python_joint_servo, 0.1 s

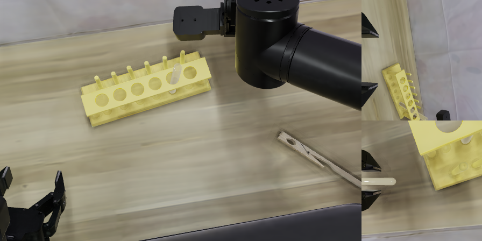R joints -45 -17 80 -66 12 59 57, 458 -155 42, -1 -10 -99, 98 -19 1, 29. L joints 57 15 4 -140 9 28 -4, 271 223 189, 80 -20 -57, -24 -97 0, 69. Camera 161 23 941, 21 -3 -98, -15 -99 0
right.servo_j([-0.785, -0.303, 1.400, -1.160, 0.214, 1.030, 1.000])
right.gripper.move(0.029)
left.servo_j([1.000, 0.268, 0.073, -2.450, 0.163, 0.484, -0.078])
left.gripper.move(0.069)

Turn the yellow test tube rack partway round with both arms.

right.servo_j([-0.691, -0.416, 1.258, -1.373, 0.161, 1.062, 0.912])
right.gripper.move(0.030)
left.servo_j([0.901, 0.376, 0.045, -2.357, 0.186, 0.483, -0.121])
left.gripper.move(0.030)
